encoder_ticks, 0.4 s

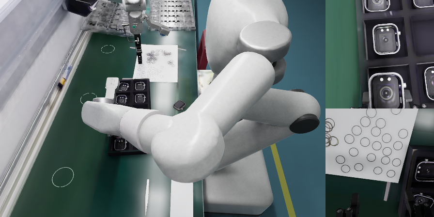R joints 99 48 -122 -101 -27 -47 51, 380 -209 117, 0 0 -100, -26 96 1, 60. L joints -80 49 112 -88 -46 16 -38, 418 150 68, 7 -51 -86, -99 -12 -1, 44. Camera 199 689 818, 5 -64 -77, -100 -8 0
3178,2595,665,897,1737,1518,2632,60,1132,2605,3325,1047,1528,2234,1611,44

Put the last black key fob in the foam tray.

3180,2595,662,897,1737,1520,2632,60,1141,2609,3321,1045,1515,2247,1627,29
